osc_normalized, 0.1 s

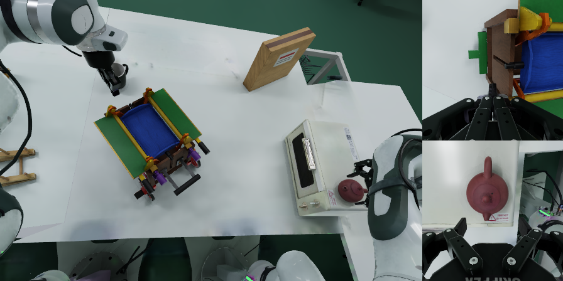R 292 -580 265, -1 1 -100, -100 2 1, 87. L 605 204 250, -19 -15 -97, -76 -60 24, 0. Camera 150 11 868, 43 -18 -89, -2 -98 19

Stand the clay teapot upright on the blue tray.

[-0.002, -0.022, 0.002, 0.000, 0.000, -0.008, -1.00, 0.000, 0.000, 0.000, 0.000, 0.000, 0.000, 0.99]
